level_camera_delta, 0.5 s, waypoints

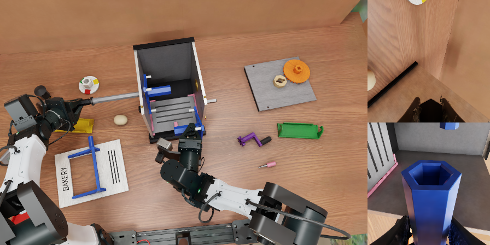R 17 789 259, 9 19 98, -1 -98 19, 29. L -342 789 349, 38 57 73, -12 -75 65, 18. Camera 947, -1 94 34, 100 1 0

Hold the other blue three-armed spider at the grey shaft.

R496498528500499498471 L500501500500500499493
